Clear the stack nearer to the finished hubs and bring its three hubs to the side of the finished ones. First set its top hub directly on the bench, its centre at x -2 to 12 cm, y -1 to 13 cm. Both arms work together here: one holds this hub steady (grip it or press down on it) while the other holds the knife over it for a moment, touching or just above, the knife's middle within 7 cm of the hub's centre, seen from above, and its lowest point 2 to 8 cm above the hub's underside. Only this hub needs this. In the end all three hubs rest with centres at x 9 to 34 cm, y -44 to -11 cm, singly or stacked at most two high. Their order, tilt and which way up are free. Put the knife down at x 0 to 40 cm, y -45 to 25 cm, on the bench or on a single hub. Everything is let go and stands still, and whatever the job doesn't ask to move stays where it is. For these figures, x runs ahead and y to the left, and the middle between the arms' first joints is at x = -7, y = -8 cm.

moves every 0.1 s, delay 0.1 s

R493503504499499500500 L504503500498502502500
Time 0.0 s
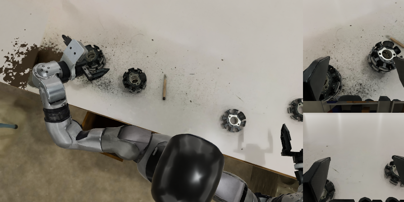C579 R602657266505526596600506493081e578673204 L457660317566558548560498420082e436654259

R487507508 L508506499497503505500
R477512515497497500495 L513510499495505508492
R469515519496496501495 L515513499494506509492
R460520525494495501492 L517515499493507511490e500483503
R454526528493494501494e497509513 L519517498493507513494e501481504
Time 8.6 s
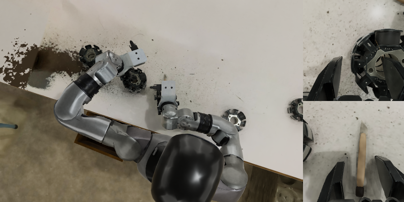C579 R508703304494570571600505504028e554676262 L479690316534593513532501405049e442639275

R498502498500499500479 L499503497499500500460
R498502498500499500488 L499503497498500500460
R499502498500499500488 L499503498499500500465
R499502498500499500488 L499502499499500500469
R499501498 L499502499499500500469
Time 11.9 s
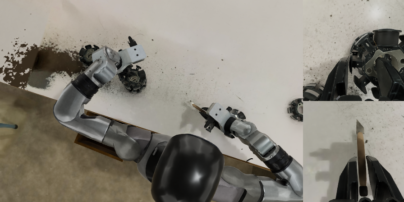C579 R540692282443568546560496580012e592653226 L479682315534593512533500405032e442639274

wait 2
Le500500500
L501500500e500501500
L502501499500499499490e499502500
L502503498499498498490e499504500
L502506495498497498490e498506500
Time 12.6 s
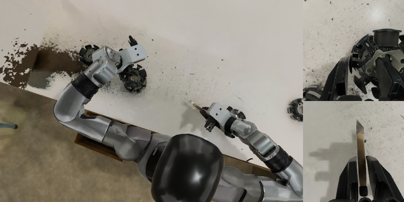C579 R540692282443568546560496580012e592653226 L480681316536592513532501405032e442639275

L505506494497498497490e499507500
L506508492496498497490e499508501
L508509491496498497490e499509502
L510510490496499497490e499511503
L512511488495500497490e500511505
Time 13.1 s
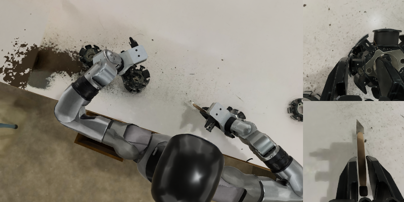C579 R540692282443568546560496580012e592653226 L483682315542590515535499406032e441643275

L514512487494501497490e502512506
L515512485493503498490e503512508
L517512484494504498490e504512510
L518513483494506500490e506511511
L519512482494507501490e507510513
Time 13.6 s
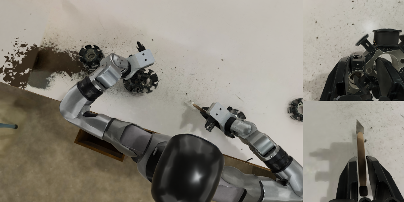C579 R540692282443568546560496580012e592653226 L491684311549587511531495405032e443649278

L519510481495509502490e509508515
L517511479494510503490e510507515
L516511480496511505490e511505515
L514510481497511506490e512503516
L512509481498511507490e512501515
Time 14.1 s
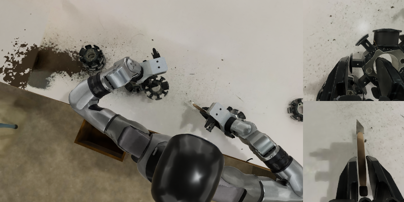C579 R540692282443568546560496580012e592653226 L501685306550586503517494402032e447653285

L509509482499511508490e512499514
L506508484500511508490e512497513
L503508486500511509490e511497511
L501507489501509509490e510496510
L500506491502508508490e509496509
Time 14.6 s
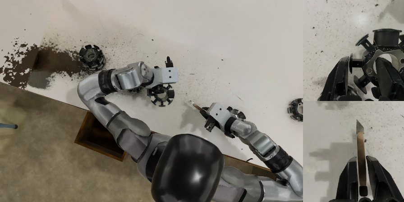C579 R540692282443568546560496580012e592653226 L506685300544590498500498400032e452652291

L498506492501506507490e507496506
L498505493500505506490e505497505
L498504496500503504490e504497503
L498504497499501503490e502499501
L497503498
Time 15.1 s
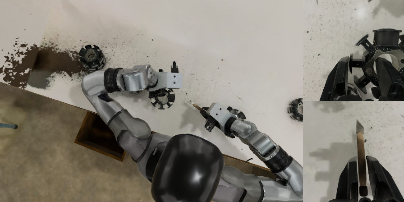C579 R540692282443568546560496580012e592653226 L507686298538593497492501400032e455651294

L497503498
L498502499
L498502499
L498502499
L498502499
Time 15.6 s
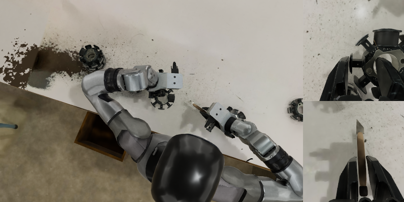C579 R540692282443568546560496580012e592653226 L507686298537593498491501400032e455651294

L498502499
L498502499
L498502499
L498502499
L498502499
L498502499
L498502499
L498502499
L498502499
L498502499
L498502499
L498502500
L498502500
L498502500
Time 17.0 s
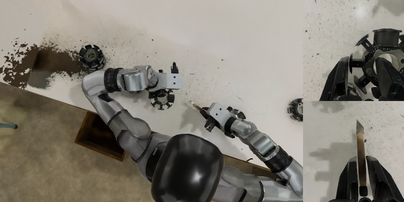C579 R540692282443568546560496580012e592653226 L507686298537593497491500400032e455651294

L499502500
L499502500
L499502500
L498501500
hold
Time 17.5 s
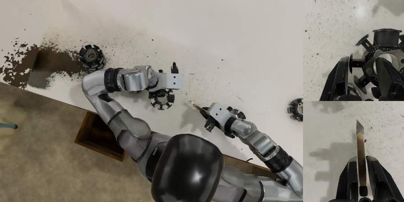C579 R540692282443568546560496580012e592653226 L507687298537593497491500400032e455651294

hold
hold
hold
hold
hold
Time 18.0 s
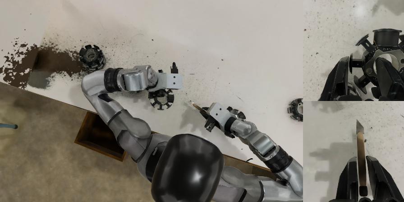C579 R540692282443568546560496580012e592653226 L506687298536593497492500400032e455651294

hold
hold
L500505500
L500511500
L500517500
L501519499e493499494
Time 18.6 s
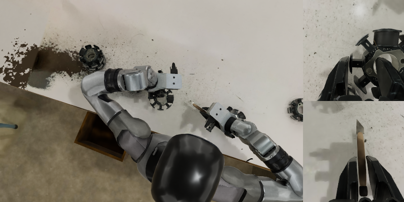C579 R540692282443568546560496580012e592653226 L506689298536593496492499400032e454651293

R493500499501497500490 L501520499e493497494
R485500499501494499490 L501521498
R474501499503488498490 L502521495
R469502498504486497490 L501518499
R464504498505484497490 L502515499
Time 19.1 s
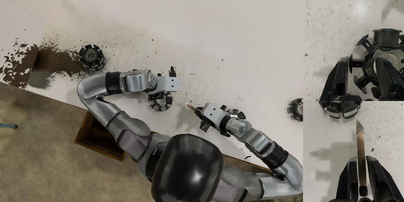C579 R533692282439567542552494585012e591655231 L506698298536593497493499400032e452652291

R462504498505482496490 L502513499
R465504498505484496490 L501510498e499498499
R471504499504486497490 L500508498e499497499
R480504500503490498490 L500505497
R485503501503492498490 L500504497
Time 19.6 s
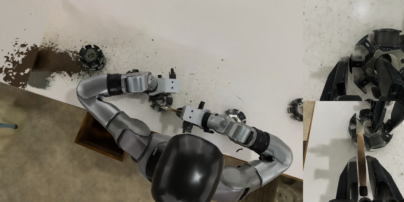C579 R517693281432566530529487595012e586661245 L507702298537593498492501400032e452653290

R492502500502496498490 L499504497
R496500501 L498504496
L498504496
L498504496
L498504497
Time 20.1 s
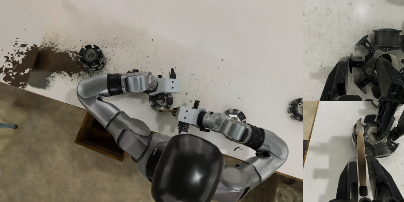C579 R515694281431567528524485596012e584661248 L507702298537593497492500400032e452653290

L498504497
L498504497
L498504497
L498504496
L498504496
L498504497
L498504497
L498504497
L498504497
L498504497
L498504496
R508499499499499501490 L498504496
R516498498498498501490 L498504497
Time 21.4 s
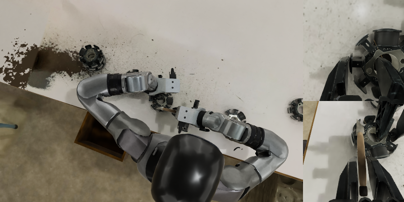C579 R515693281431567528524484596012e585661248 L507702298537593497492500400032e452653290

R527496498498497501490 L498504497
R534495498497496501490 L498504497
R545493497497496501490 L498496496
R551492496496496502490 L498488496
R561492497497505502490 L507481493499506501490
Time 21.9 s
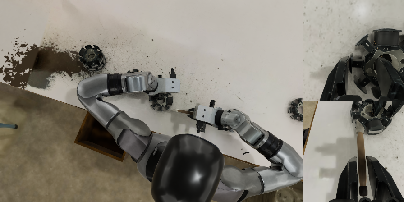C579 R530692279431569521521491597012e590654235 L506701299536593498492501400032e453653291

R567493497497512502490 L519478491499511500490
R571495498498523501490e498482456 L531486486499520501490
R571495500499530501490e494482462 L535497481497524503490e541498526
R570495501499535502490 L546502480499528503490e553496526
R571492504501537501490 L553503476499529503490
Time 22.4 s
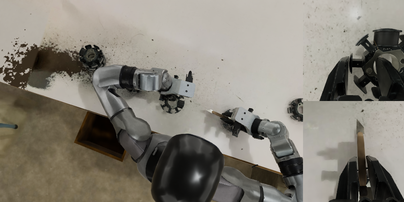C579 R561693276439571536549499587012e591645217 L520693294536593489467502406032e466652299

R570495503501537501490 L556503469499527503490
R569496502500536502490 L553502472501520503490
R561503502500532502490 L548502474500514502490
R555511500500529501490 L543502477501511501490
R536522497499518501490 L528512486501506500490
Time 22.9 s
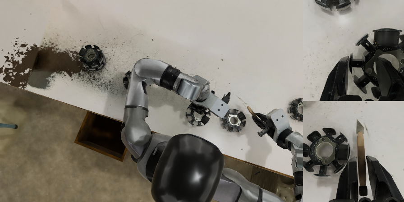C579 R588693277463570561585501552012e589640211 L544694281527593476435499424032e493651304

R520528497499510500490 L516521493501503499490
R510525498499504499490 L506521499
R509520496499502497490 L504516498
R508511496 L503507497
R507505496 L502502497
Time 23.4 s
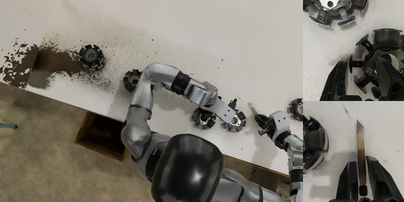C579 R594702277468570564591503542012e590646212 L549702279526593476433499425032e500654302

R505502496 L501499497e501496500
R505501496 L501499496
R504501496 L500500497
R504501497 L500500497
R504501497 L500499497
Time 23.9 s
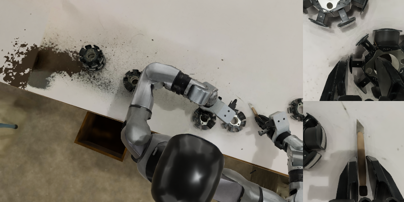C579 R594703277469570565591502541012e590647212 L550702279527593475433500426032e499654302

R505501496 L500499497
R504501496 L500499497
R504501497 L500499497
R504501497 L500499497
R505501497 L500499497
R504501497 L500499498
R504501497
R504501497
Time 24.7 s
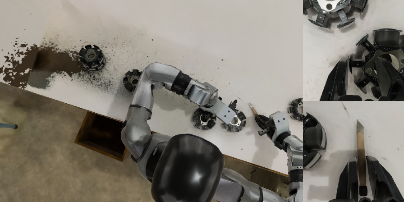C579 R594703277469570565591502541012e590647212 L550702279527593476433500426032e500654302

R504501497
R504501496
R504501497
R504501497
R504501497
R504501497
R504501497
R504501497
R503501497
R502500498
R501500498
R501500498499500500519 L500500500499500500516
R501500498499500500519 L500500500499500500516
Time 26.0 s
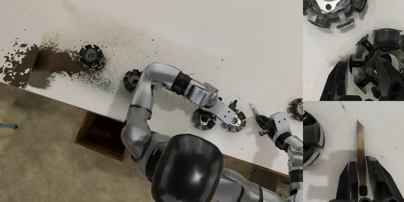C579 R595703277470570565591501541014e590647212 L550702278527593476433500426032e500654302

R501500499500500500514 L500500500500500500513
hold
hold
hold
hold
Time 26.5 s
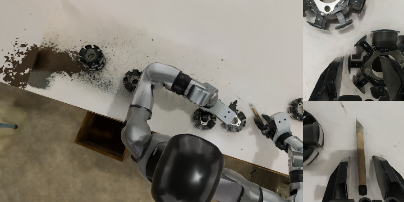C579 R595703277470570565591501541029e590646212 L550702278527593475432500427046e500653302

R500493499 L500493501
R500486500 L500485500
R499476500 L498474502
R498468502 L495468504
R505464500501502502500 L480474516500495502500
R510464497501504502500 L467484525501491503500
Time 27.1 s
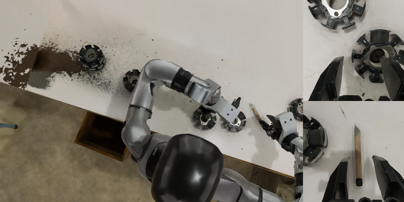C579 R597695275472572564591500541029e589641211 L549692280527593476433501426046e498648302

R517472494501505502500 L454493535502488505500
R520479493501506501500 L449496537502488505500
R518486495501505501500 L444497538502486506500
R514488496501504500500 L442499537503486506500
R508492499 L439499533502483506500
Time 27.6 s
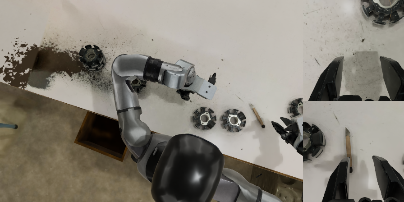C579 R603686272475572565593501536029e587635210 L527687297525596486450500413046e476641303

R504494500 L437499532502481506500
R502496502 L437500526501480507500
R502496502 L438501523500479507500
R501497502 L443501518500480507500
R501497502 L448501516499481506500
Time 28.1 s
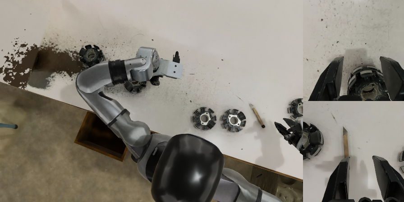C579 R605686272475572565594501535029e587635210 L500685310520598497480501402046e455637292

R501497502 L457502513499484505500
R501497502 L462502512499486505500
R501497502 L471503509499489504500
R501497502 L477503507499491503500
R500497502 L485503503498495502500
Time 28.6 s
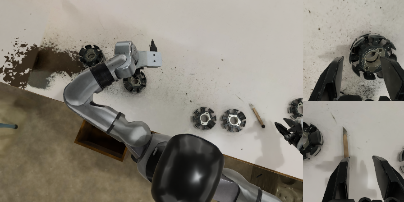C579 R605685272476572565594501534029e587635210 L484684315515599502501501400046e449636284

R500498501 L491503501498497502500
L494504500
L494504500
L494504500
L495504500
L495504500
L495504500
L495504500
L495504500
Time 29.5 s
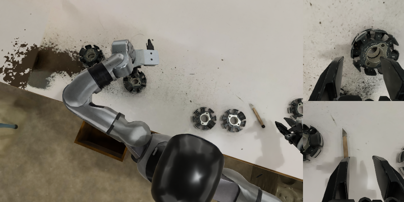C579 R605685272476571566594501534029e587635210 L482684316514599501503501400046e448636283

L496503500
L498502500
hold
hold
L497506500
L495511500
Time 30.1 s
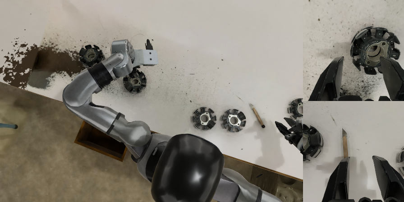C579 R605685272476571566594501534029e587635210 L481685316513599500504500400046e448636283

L495517500
L497521499
L499521499
L501520499
L501515499
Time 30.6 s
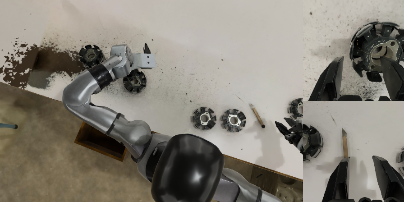C579 R605685272476571566594501534029e587635210 L479693316512599500504500400046e448637283

L501512499
L501506499500500499460
L501503499500500499460
L501501500500500500467
L500501499500500500470
